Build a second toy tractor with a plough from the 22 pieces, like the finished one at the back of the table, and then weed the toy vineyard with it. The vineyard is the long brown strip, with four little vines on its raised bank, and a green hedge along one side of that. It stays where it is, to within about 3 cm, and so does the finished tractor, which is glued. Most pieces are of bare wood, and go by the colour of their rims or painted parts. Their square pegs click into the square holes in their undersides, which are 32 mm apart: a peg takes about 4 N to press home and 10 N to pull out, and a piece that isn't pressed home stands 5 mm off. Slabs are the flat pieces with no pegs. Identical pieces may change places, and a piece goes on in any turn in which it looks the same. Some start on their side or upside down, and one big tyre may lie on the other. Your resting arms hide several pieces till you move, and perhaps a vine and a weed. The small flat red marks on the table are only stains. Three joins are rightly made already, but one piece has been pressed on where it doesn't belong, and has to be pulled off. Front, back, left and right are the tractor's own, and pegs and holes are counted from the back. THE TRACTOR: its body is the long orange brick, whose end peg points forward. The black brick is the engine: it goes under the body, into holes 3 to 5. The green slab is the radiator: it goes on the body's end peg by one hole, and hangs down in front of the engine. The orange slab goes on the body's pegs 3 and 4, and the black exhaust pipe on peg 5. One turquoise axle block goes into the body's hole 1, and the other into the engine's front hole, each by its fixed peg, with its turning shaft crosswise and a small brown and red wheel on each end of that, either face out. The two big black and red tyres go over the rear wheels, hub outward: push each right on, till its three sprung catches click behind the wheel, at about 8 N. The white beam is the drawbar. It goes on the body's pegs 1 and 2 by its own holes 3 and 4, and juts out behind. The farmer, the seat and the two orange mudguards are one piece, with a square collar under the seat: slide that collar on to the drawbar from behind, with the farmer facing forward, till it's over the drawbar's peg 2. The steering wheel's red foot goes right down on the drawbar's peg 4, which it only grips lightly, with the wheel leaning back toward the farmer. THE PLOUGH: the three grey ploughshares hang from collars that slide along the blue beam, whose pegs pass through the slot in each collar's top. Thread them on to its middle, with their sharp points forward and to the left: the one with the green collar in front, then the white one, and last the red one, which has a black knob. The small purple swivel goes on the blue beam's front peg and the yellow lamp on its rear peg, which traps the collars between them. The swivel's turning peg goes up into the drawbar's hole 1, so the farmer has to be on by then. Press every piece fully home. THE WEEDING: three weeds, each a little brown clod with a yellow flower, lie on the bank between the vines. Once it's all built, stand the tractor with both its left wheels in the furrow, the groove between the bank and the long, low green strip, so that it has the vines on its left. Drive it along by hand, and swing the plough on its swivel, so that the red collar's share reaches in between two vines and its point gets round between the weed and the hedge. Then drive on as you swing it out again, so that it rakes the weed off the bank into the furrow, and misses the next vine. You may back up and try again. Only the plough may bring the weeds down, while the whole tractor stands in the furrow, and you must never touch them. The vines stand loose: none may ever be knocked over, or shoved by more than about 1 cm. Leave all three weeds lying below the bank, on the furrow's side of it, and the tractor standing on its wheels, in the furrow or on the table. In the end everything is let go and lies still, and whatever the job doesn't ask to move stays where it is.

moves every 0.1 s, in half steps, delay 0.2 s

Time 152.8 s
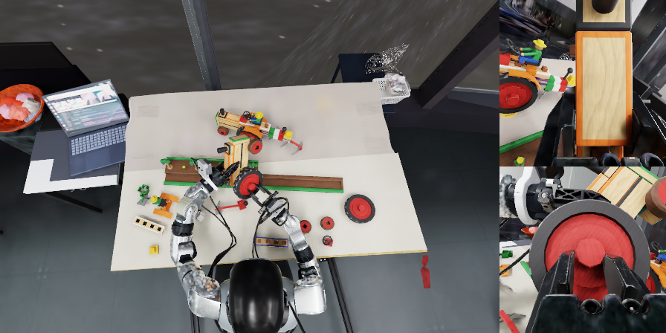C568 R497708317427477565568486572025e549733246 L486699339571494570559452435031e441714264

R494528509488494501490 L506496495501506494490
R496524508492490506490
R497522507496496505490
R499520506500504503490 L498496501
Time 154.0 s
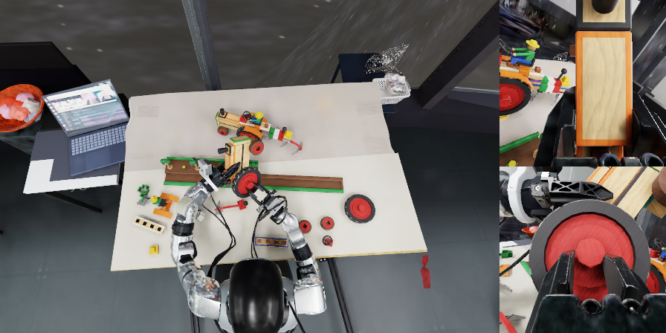C568 R496709319427478565568488572025e548733247 L487698337574491567555451432031e442714264

R500504497 L497502502
R500504497 L497502502
L497502502
L497500502
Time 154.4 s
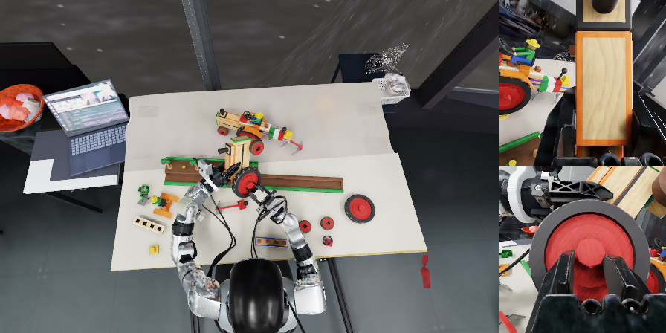C568 R496709319428479566569488572025e548733247 L487699337574491567555451433031e442714264

L497500502
L497500502
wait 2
R499502498502506496490 L500498500
R498504497505512494490 L505494496502502499490
R499508498503510493490 L508490494503504498490
R498512501498506494490 L511488492502506496490
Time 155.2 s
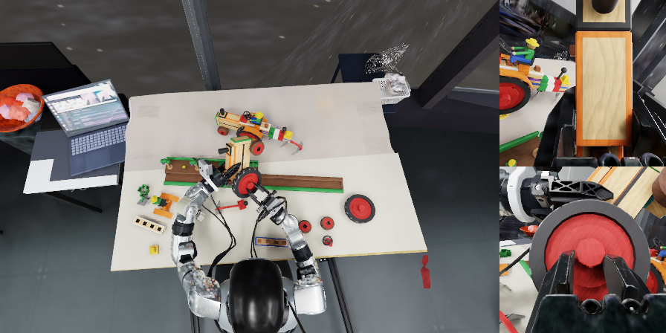C568 R496709319429479567570486570025e548734246 L488699337574491567555451432031e442714264

R498516504493504493490 L513486491504508495490
R498518504489504491490 L516484488504510495490
R498518504492498496490 L516484488504510495490
R498518504494492502490 L515484489504508495490
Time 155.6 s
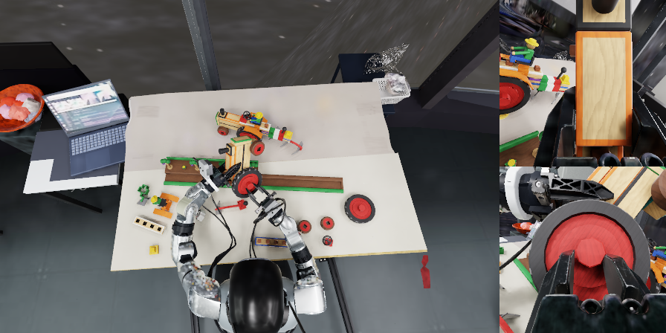C568 R496709318431480570572484567025e548734245 L488699337574491567555451432031e442714264

R498518504498498501490 L515484489504508495490
R498518504500506500490 L515484489504508495490
R500512503499506498490 L510488493502506496490
R500508503 L506490495502504496490
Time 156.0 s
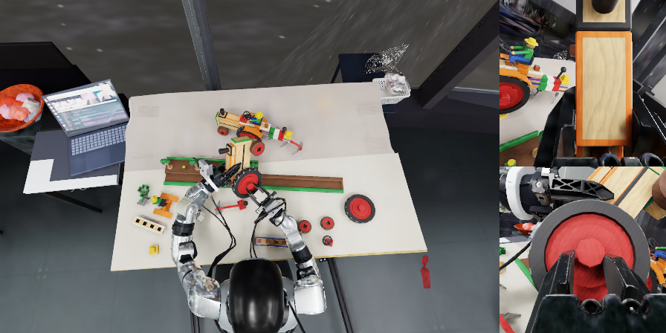C568 R496709318430479569572484568025e548734245 L488699337574492567555451432031e442714264

R498504501496498498490 L502496499502502499490
R498504501 L500496500
R498500501 L497500502500498500490
R498498501500498500490 L492504506498496501490
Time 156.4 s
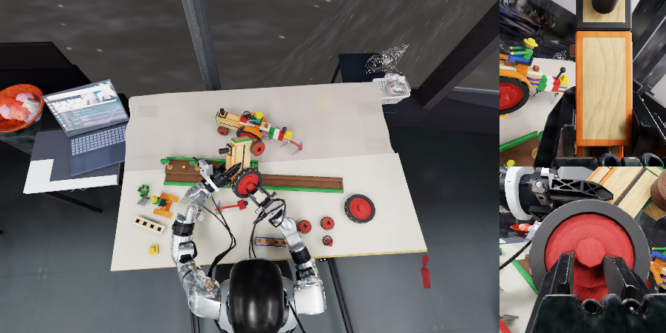C568 R496709318432478570573483566025e548734245 L488698337574491566555451432031e442714264

R498496501 L492502506
L492502506
L492502506
L492502506
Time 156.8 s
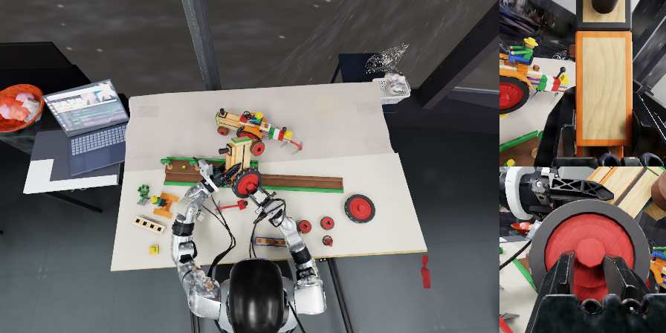C568 R496709318431479569573483567025e548734245 L488699337574491566555451432031e442714264

L492502506
L494502505
L494502505
L495502504
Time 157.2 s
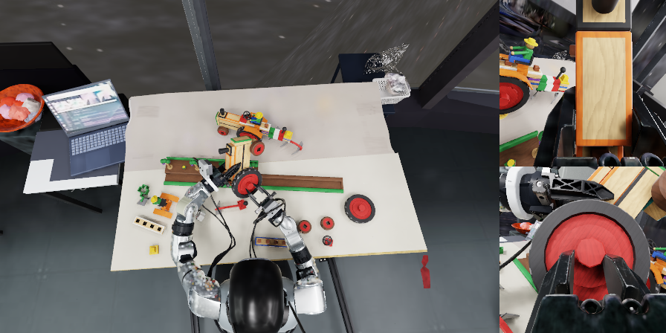C568 R496709318431479569572483567025e548734245 L488699337574491566555451432031e441714264

L495502504
L497502502
hold
R500498500500500500514 L497500502501496502490
R499498498502500499510 L497502502
R499498498502500499506
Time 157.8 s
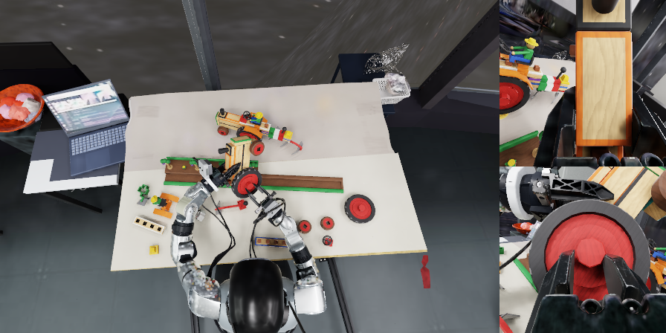C568 R496709318431479569572483567027e548734245 L487699337574492567555451433031e441714264

L513504491499506498490
R515504487 L511506492497506500490
R529510472 L508504494
R537514463500500497500 L511500487510506503490
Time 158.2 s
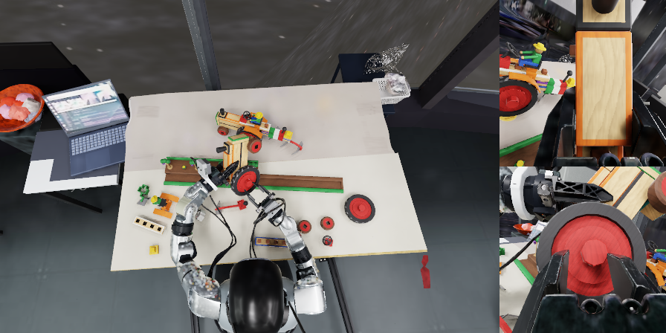C568 R496709318430479568572483568035e548734244 L486698339572492569558452434031e441714264

R539510462500500497500 L514494482519508506490
R537512466498500494539 L523490474532510514490
R538514470497500492539 L528488467539512516490
R540516476494500492524 L532490462541514519490
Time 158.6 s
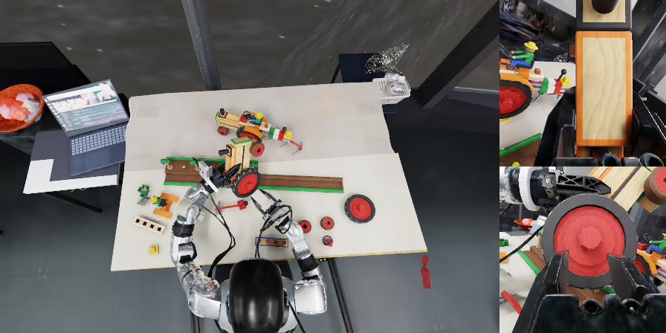C568 R502712312430481569571481568042e553734238 L488698336575489565556458429031e441715263

R542520479493502490505 L533490461541516519490
R544520483489502488500 L535492460540516521490
R547524483486504488500 L534494458540516521490
R550526484486506488500 L534498458539514523490
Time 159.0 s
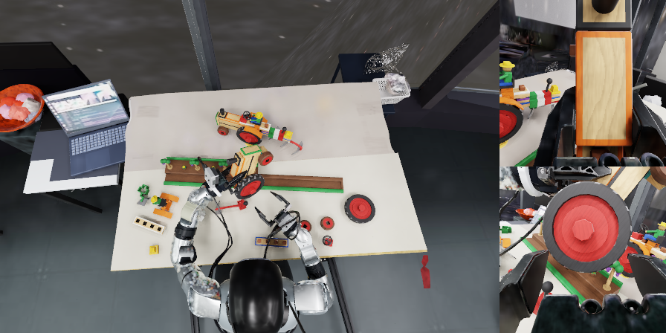C568 R509715307429488569570479568073e558732231 L494696329583483554551481416031e441716262

R550528484483506487500 L532500459539514523490
R551526485482506486500 L531502460538514525490
R553526484482506486500 L531504460538514525490
R554526486482506486500 L530506463538512525490
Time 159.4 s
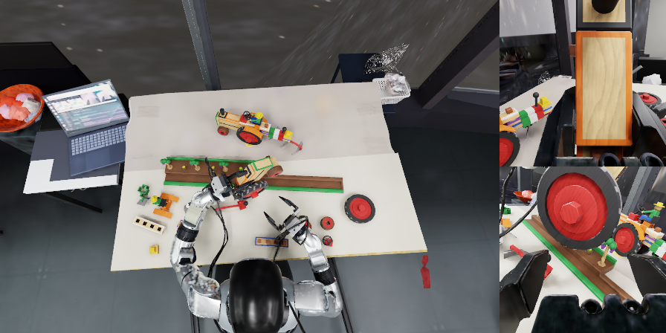C568 R517720304430500571570479569073e563729226 L500695321590483540542508409031e441717261

R555528484481506484500 L530506463539514523490
R554526483479506485500 L529506464539514523490
R554526483478506484500 L527506466541512522490
R551526482477506485500 L525506467540512521490
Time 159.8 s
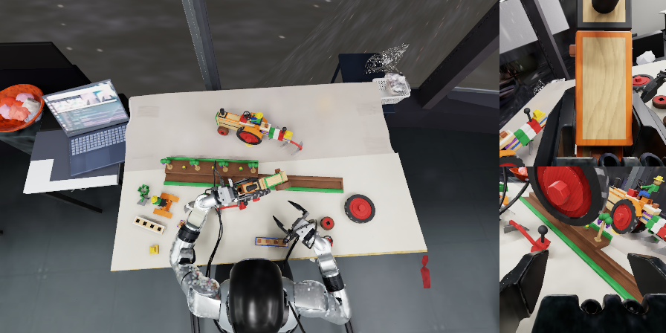C568 R525724301432514572569480569073e568724222 L506696314596489527529534410031e440716261

R551526482477506485500 L525508467540512521490
R551526482477506485500 L523510471538512522490
R551524482477506485500 L522512472538512522490
R550524481477506485500 L518514474540512521490
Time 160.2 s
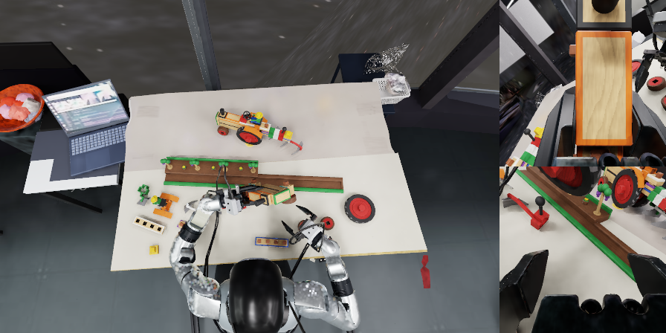C568 R533729298435529570569482571073e572719219 L510698307599498515514557419031e441716262

R548526480477506485500 L517516473539512519490
R546526482477504485500 L516518474539514519490
R545526480475504486500 L514518475539514519490
R546528482476506488500 L511522477539516519490
